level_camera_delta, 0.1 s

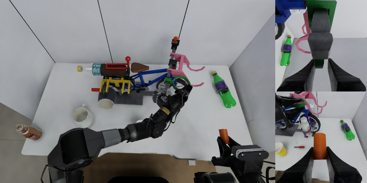R 291 556 117, -7 47 88, 100 0 8, 24. L 192 549 315, 69 0 72, 0 -100 0, 25. Camera 850, -1 87 49, 100 1 0

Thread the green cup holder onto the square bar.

R500500500500500500486 L499500499500500500501
